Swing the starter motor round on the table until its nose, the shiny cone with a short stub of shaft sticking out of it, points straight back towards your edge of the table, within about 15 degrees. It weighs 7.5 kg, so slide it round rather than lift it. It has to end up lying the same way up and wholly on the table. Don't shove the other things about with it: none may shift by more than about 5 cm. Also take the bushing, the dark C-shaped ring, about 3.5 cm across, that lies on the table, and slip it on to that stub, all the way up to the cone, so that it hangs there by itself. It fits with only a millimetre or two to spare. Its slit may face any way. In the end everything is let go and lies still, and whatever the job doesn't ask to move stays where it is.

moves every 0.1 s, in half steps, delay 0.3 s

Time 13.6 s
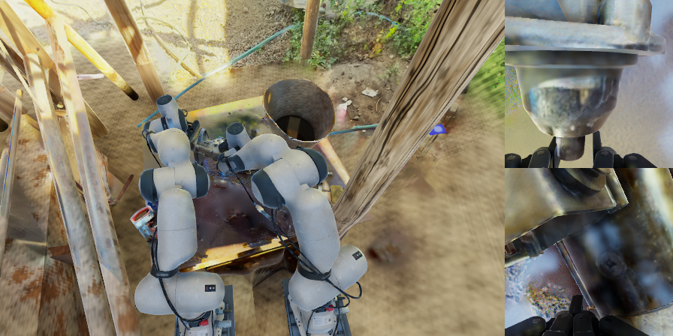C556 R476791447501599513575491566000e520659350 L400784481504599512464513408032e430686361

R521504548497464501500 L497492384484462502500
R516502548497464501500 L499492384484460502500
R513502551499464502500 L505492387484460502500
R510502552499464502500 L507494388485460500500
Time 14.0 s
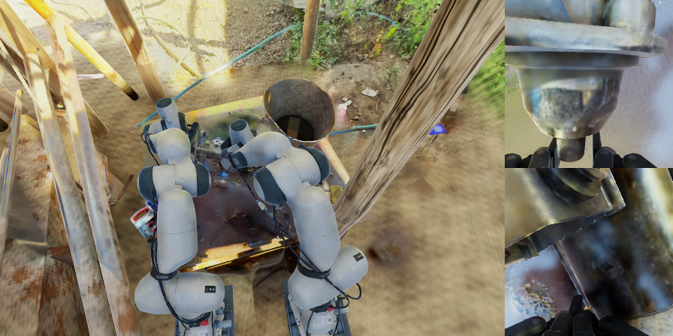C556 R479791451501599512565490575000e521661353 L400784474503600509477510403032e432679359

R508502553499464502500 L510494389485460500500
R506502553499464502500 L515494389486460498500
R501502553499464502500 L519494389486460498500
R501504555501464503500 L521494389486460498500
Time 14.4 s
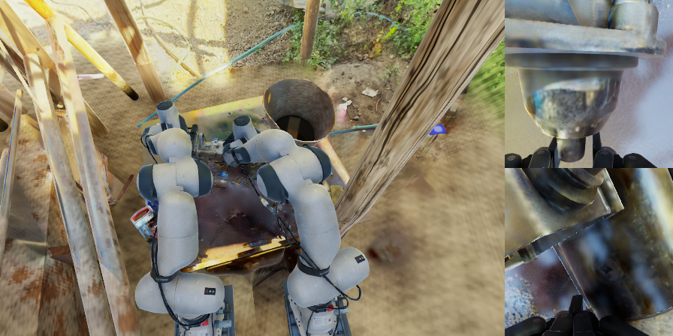C556 R482791456501599511553491584000e524664356 L400784465501600505494505400032e435673356

R496504555501464503500 L525494389486460498500
R494504556501462503500 L529494391486460496500
R492502555501462503500 L533494392484460496500
R489502556500464504500 L535494393484458496500
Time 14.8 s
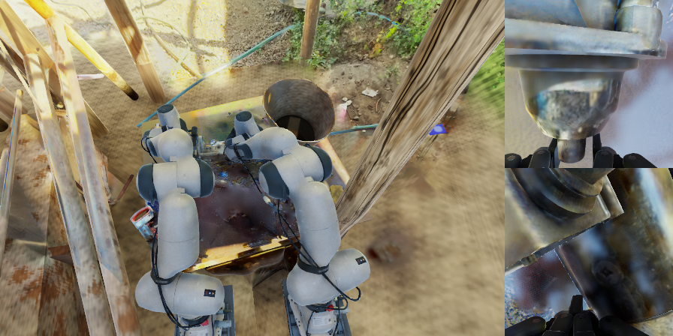C556 R484791461501600510539491591000e525667360 L402783457501600501511501401032e438667353

R486502557500464504500 L538492395485458494500
R486502557500464504500 L543492394485458494500
R482502558500464504500 L549492395486460492500
R479502559500464504500 L552492398486460492500
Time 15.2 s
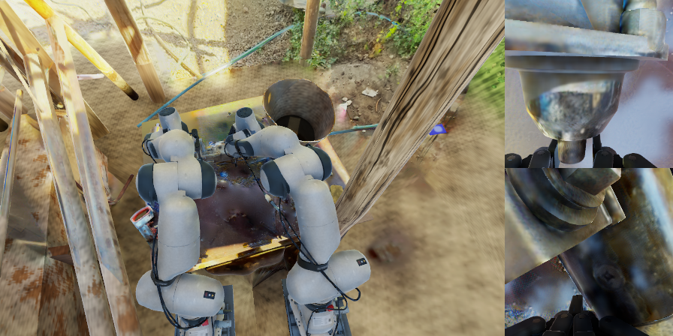C556 R484791467501600509524491597000e526671363 L405783449502600497528497404032e440663349

R478502558500462504500 L555492402487458490500
R476502557502462505500 L559490403488458488500
R471504557501464507500 L562490407488458486500
R469504557501464507500 L567490409488458486500
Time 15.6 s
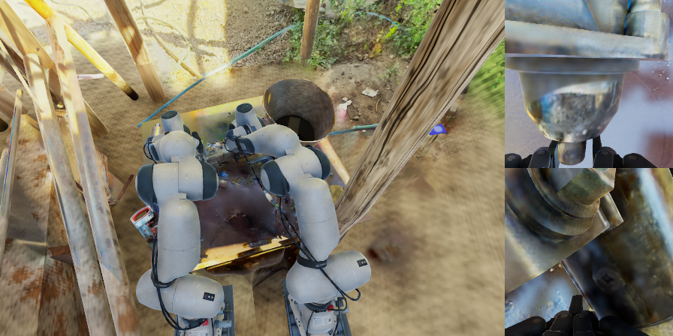C556 R484791472501600508509492599000e527676366 L410784441503600493543492410032e442659346

R469504557501464507500 L570490412489456485500
R468504556501464507500 L573490416491456485500
R469502552501464507500 L576490419491458485500
R471502548501464507500 L577490422491460485500
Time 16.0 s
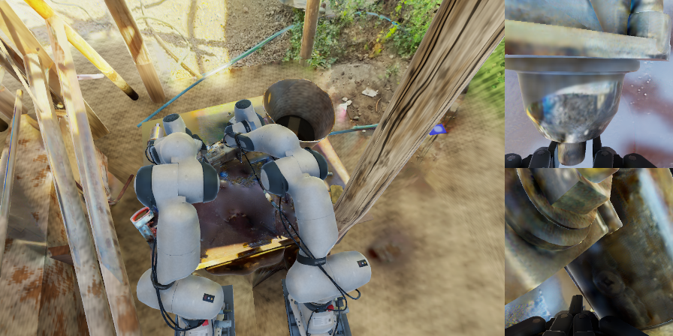C556 R482791478501600507494493600000e526683369 L415784435507599491558488419032e443656343

R474502545501466507500 L580488425493460486500
R476502542501468509500 L580488430494462484500
R480502537501470509500 L583488433494462484500
R483502534502470510500 L581488437496464485500
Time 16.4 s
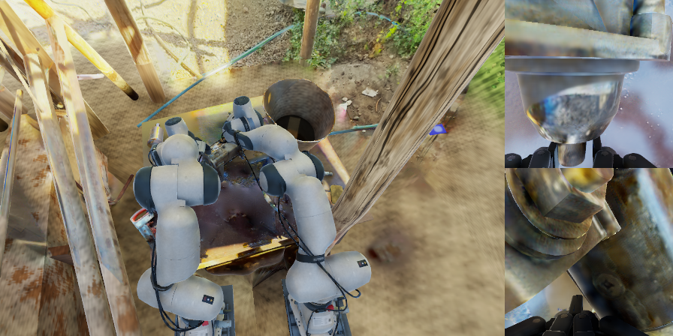C556 R481791483501600507479494597000e525691372 L422784429511599489570484430032e445653340

R484502532503472508500 L584488440496466485500
R487502529501472507500 L585488443497466486500
R491500527501472507500 L586486445497468486500
R494500524501474509500 L588486446497468486500
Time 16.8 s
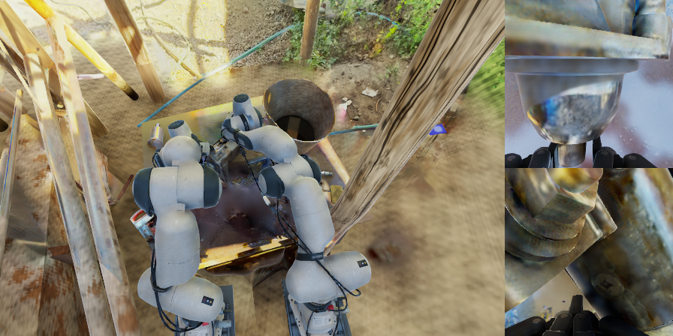C556 R480791486500600506467494594000e524697373 L430784425516598489579481441032e446650337

R499490517501480509500 L589486449497468486500
R503476508501486509500 L590486451497468486500
R503446503499490506500 L588486457497470486500
R500420500499490506500 L585486458497472486500
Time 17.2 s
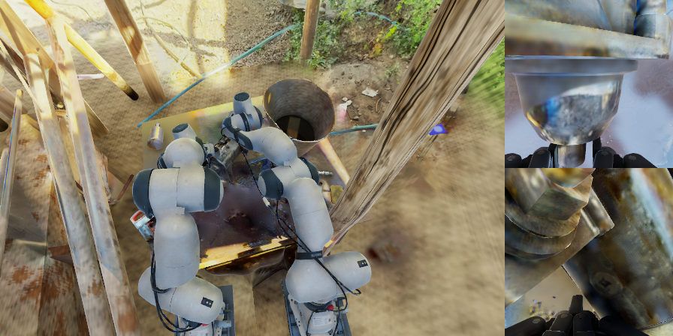C556 R480791489499600507457494590000e524702374 L438784421519598490584478451032e447648334

R495414496499492506500 L573486462499476487500
R492402488498492506500 L571486465498476488500
R493400482498492506500 L571484467498474488500
R493414480496492505500 L566484467498476488500
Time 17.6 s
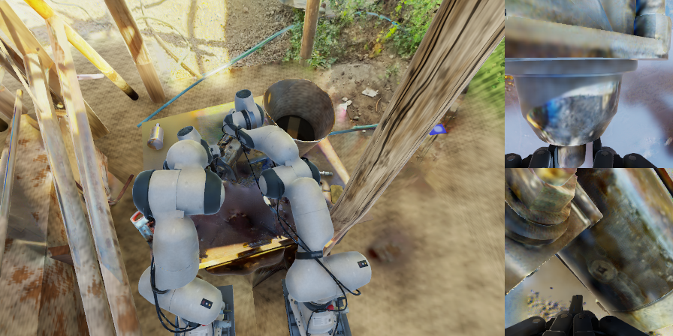C556 R481786490498600508456492589000e525701374 L446784419523597491588475460032e448647332

R493412475496492505500 L570484469499476487500
R492410468496492505500 L572484470499476487500
R491422470496492505500 L565484471500478489500
R490418461496494505500 L566484472500476489500
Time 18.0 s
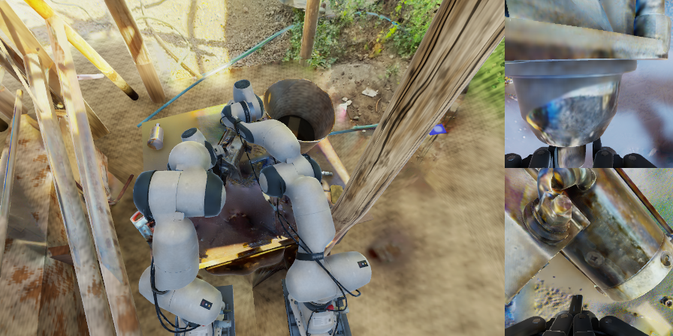C556 R480773490498600508455492589000e525695373 L452784418525597492591474467032e449646330

R488414456496494505500 L567484474500476489500
R488426456496494505500 L563484475499476487500
R485420448495496507500 L565484475499476487500
R482418440495496507500 L564484477499476487500
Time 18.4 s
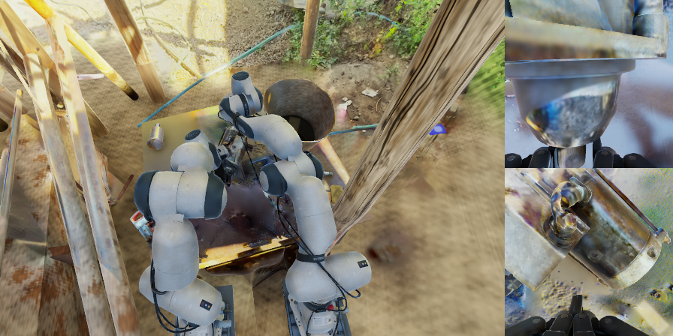C556 R479762489498600509454491589000e525689371 L458784418527596494592472473032e450646329

R484430441493498506500 L560484478500478489500
R481428431493498506500 L561482478500476489500
R479428428493498506500 L563482479500476489500
R480438430495498507500 L559482479500476489500
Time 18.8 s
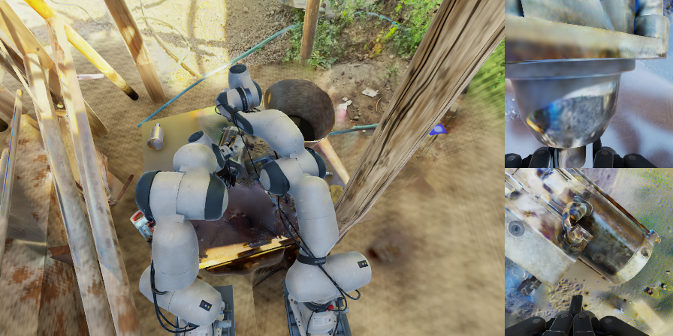C556 R477750485498600509453491588000e526681368 L464784418530595496593470480032e451645329

R486456442495498507500 L564482482500476489500
R491476455495498507500 L568482483498474488500
R495492465495498507500 L555482482500478489500
R496500474495498507500 L555482482500478489500
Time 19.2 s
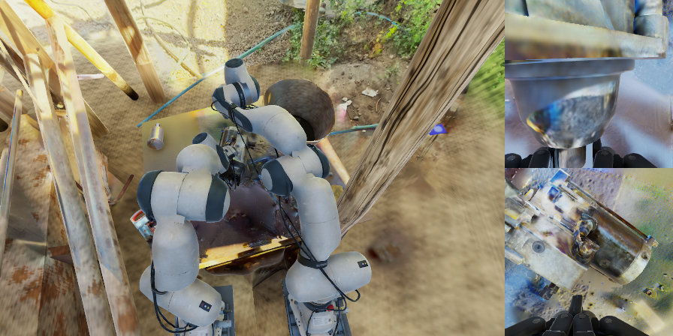C556 R475741479498600509453491588000e526673364 L469784419532595499594469487032e452645328

R496500479495498507500 L552484485500478489500
R495496481497498507500 L550484484500476489500
R494494484497498507500 L542484483499480491500
R495498487498498506500 L539484484499482491500
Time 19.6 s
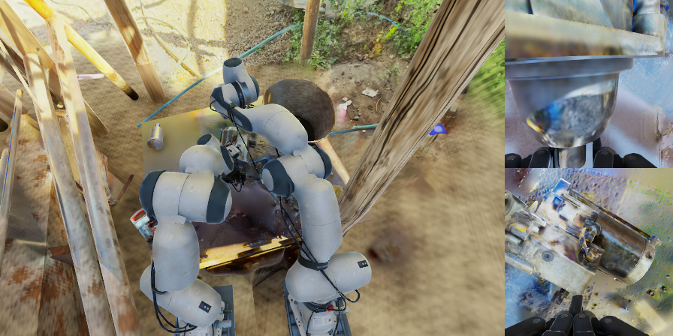C556 R475739477499600508453493588000e527670362 L475784419533594501594467493032e454645328

R497502492 L538484483499484491500
R496508498 L539484484499482491500
R497508501 L541484485499482491500
R498506504 L540484487499482491500
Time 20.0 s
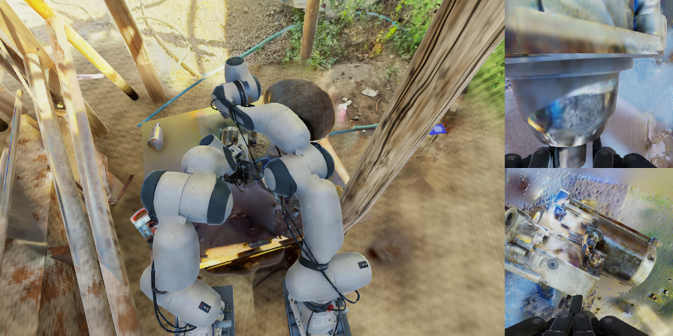C556 R474738474496600506454493588000e528668361 L478784420535594503594465498032e454645328

R500502504 L537486485499484491500
R500500504 L530486485499486493500
R500498504 L524486484499488493500
R500498504 L520486483499490493500
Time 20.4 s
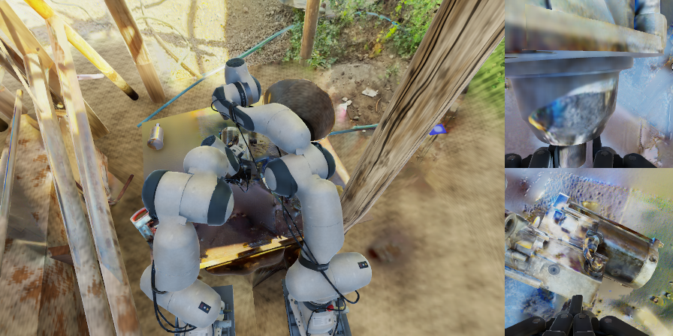C556 R474739474496600506453493588000e529667361 L481784420536593505593464501032e455645328

R498500504 L520486483499490493500
R498500504 L520486483499490493500
R498500504 L519486482500492496500
R498500504 L514488482
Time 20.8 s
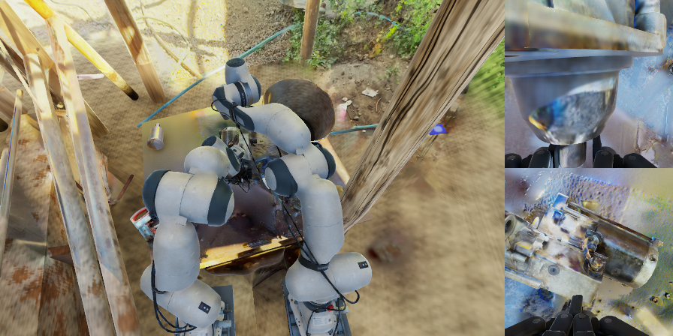C556 R474739474496600506453493588000e529667361 L482784420536593505593464503032e455645327

R498500504 L509488484
R498500504 L503490488
R498500504 L498492495
L496496498
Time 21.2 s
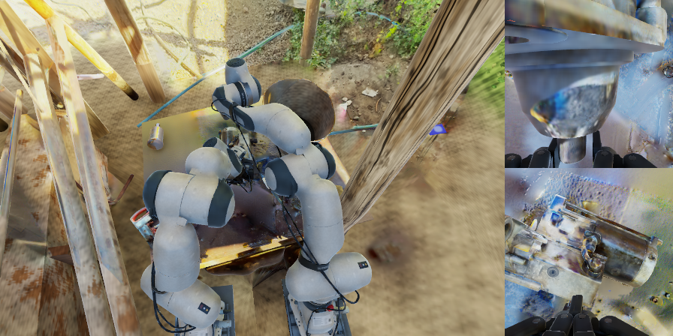C556 R474739474496600506453493588000e529667361 L484783419537592507592462506032e456645326

L495498502
L494500504
L495500507
L495502507
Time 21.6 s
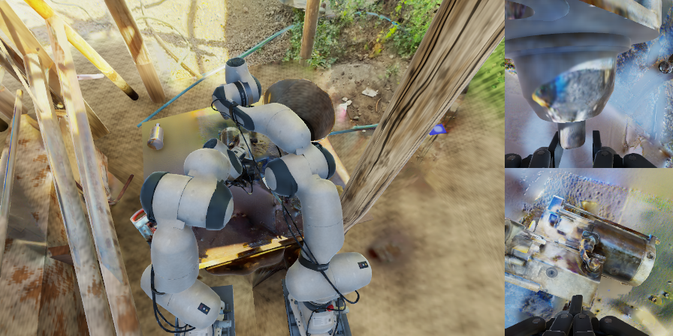C556 R474738474495600506453492588000e529667361 L485782418538592507592461507032e455644325

L495502507
L495502507
L495502507
L495502507
L495502507
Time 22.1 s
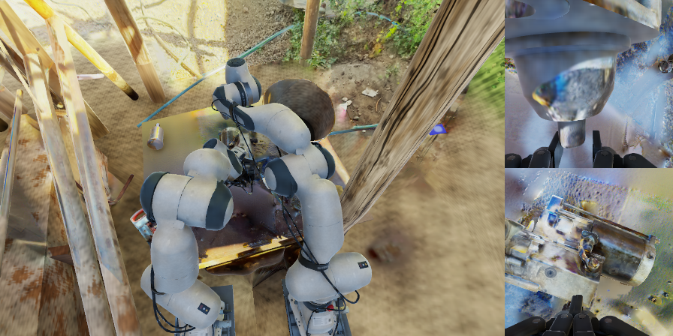C556 R474739475495600506453492588000e529668361 L485782418538592507592461507032e455644325

L495502507
L496504505
L496504505
L496504505
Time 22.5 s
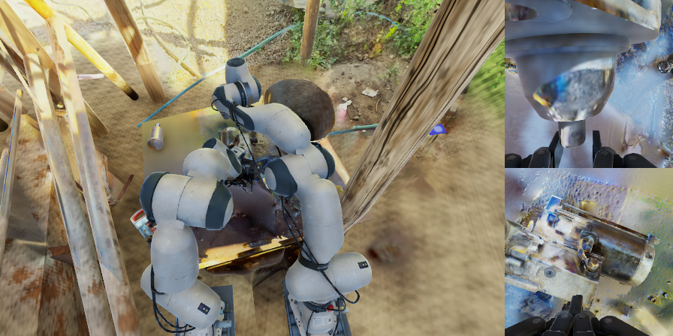C556 R474739475495600507453492588000e529668362 L485781418539592506592461507032e455644325

L497504503
L497506503
L497506503
L497506501
L497506492500500500514
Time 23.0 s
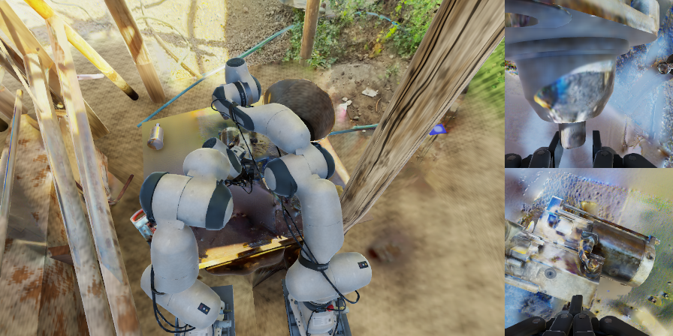C556 R474739475495600506453492588000e528668361 L485781418538592507592461507032e455644325

L496504483500500500514
L488486471502514501511
L480468459506530501500
L462454451509544499500
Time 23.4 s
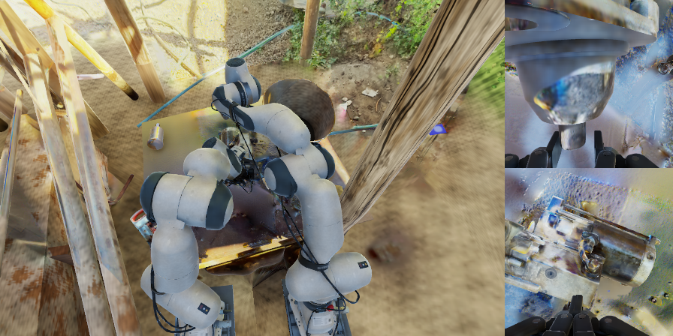C556 R474739474495600506453492588000e528668361 L485781418538592507592461507040e455644325

L447444445512550498500
R506504485495500496500 L429446442512552498500
R512510472490500493500 L421452440512552498500
R516514461486500492500 L414464442512554498500
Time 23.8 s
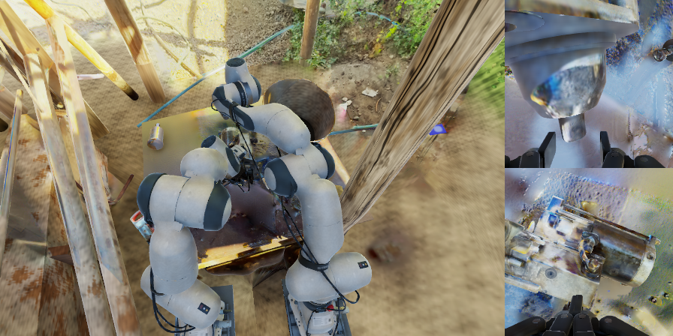C556 R474739474495600506453492588000e528668361 L483778417538593504592463492046e453642323

R518516458484500491500 L411472443511554500500
R518516458484500491500 L407480447509554499514
R518516458484500491500 L406486449509552499514
R513514471490500493500 L431490458507538499510
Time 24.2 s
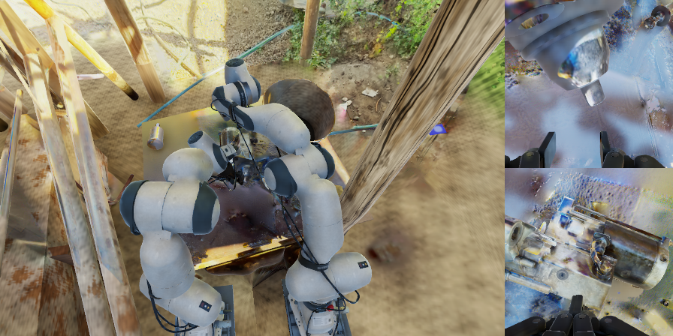C556 R475740470498600501452498588000e528668361 L471772413538593500587465465046e447639318

R513514471490500493500 L431494462508538497500
R513516469488500493500 L431498464508540497500
R513514471489500495500 L442498467507536499500
R513516471489500495500 L433500469507536499500
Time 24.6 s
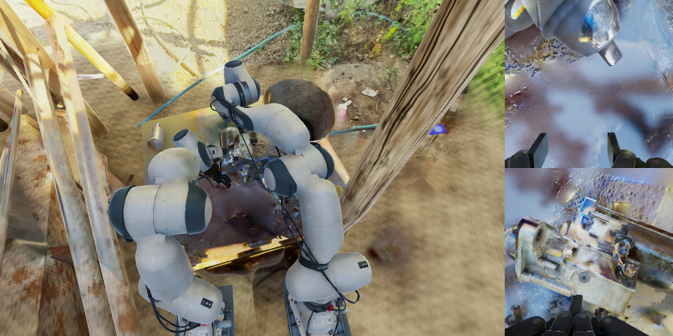C556 R478742465502600493452507588000e528668361 L457770409536593495577468444060e443638316

R513516469487500495500 L426500470507540499500
R513516471490500493500 L437500473505536498500
R513516469488500493500 L430502477507538499500
R514518467488500493500 L424508480507540499500
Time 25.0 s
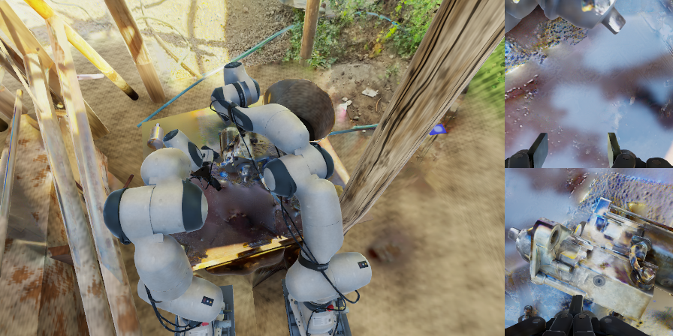C556 R480744460505599487452514587000e528668362 L446770407535594493565470430060e441638316

R513516471490500493500 L436510481505534498500
R513516471490500493500 L429516483505538498500
R516516468488500493500 L422520484506542501500
R514514471490500493500 L434518487504536500500
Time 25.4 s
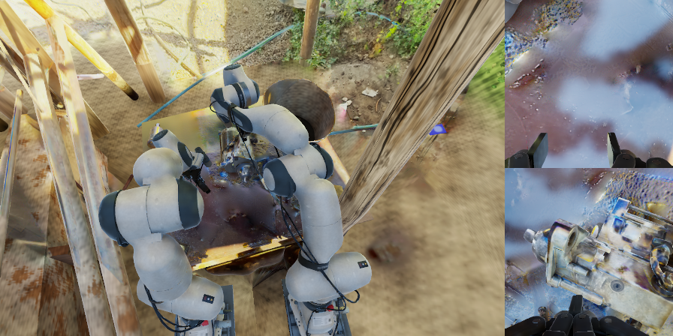C556 R482746455509598480453522585000e528669362 L434770404533594491549475417060e438638316

R510512481493500497500 L427522486504538500500
R505508489 L423524487506542501500
R502506494 L437522489504536500500
R502504494 L431524488504538500500
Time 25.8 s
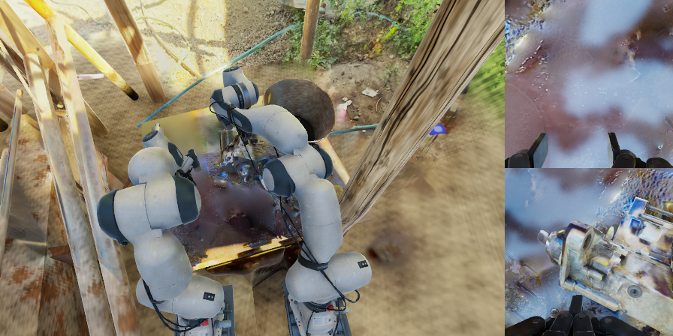C556 R483747452511596475453527584000e527669362 L424772403531595489535478409060e436639318

R503504497 L427526488505542498500
R503504497 L442524488504536500500
R503504497 L434528487504538500500
R502502496 L429530487506544501500
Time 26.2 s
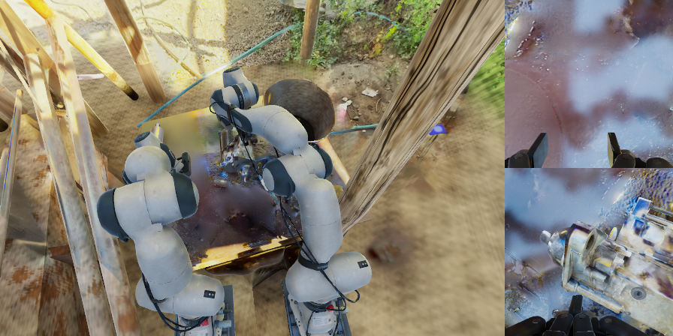C556 R484748451512596475453528584000e527669362 L413774402528595488518482403060e435641321

L445526492504534500500
L438530493507538499500
L433534493509544499500
L424540494511550500500
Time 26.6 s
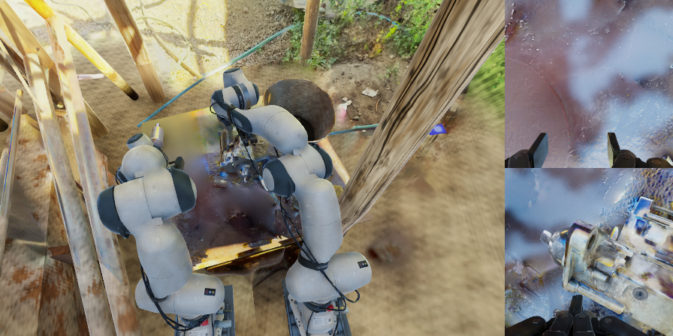C556 R484748451512596474453529584000e527669362 L403777401525596486499486401060e432642325

L420546494510554502500
L424550496512554503500
L431550499512554503500
L454540500508540501500
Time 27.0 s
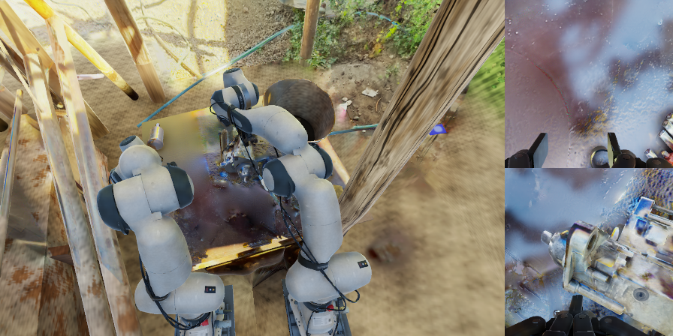C556 R484748450512596474453529584000e527669362 L392781400522596485478490403060e430645328

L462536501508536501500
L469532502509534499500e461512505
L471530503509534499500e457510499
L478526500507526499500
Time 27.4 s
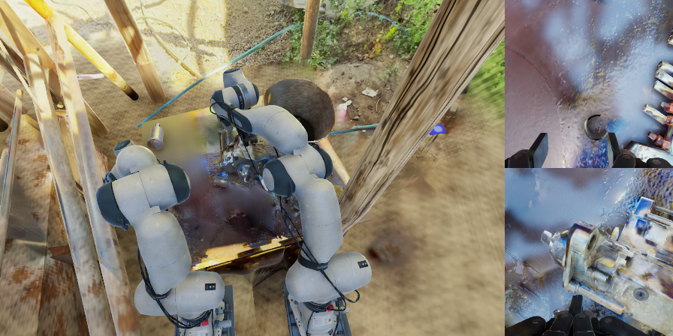C556 R484748450512596474453529584000e527669362 L382786399517597485456494410060e426648332

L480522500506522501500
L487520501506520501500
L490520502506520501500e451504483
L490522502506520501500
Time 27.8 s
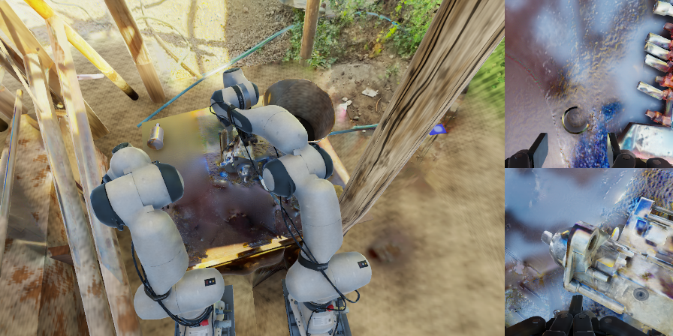C556 R484748450512596474453528584000e527669362 L377790399515598486444497417060e422649332

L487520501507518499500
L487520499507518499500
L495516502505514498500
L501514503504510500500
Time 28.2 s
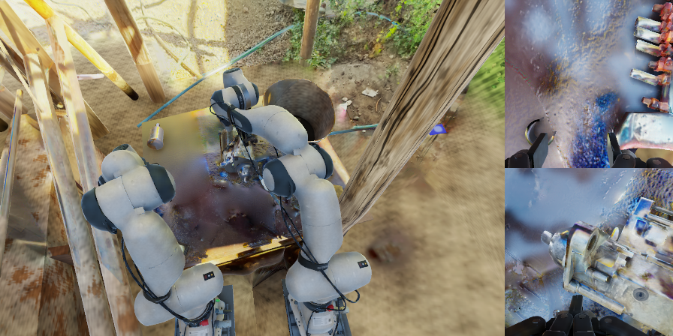C556 R484748450512596474453528584000e527669362 L374792399513598486436498423060e416650330

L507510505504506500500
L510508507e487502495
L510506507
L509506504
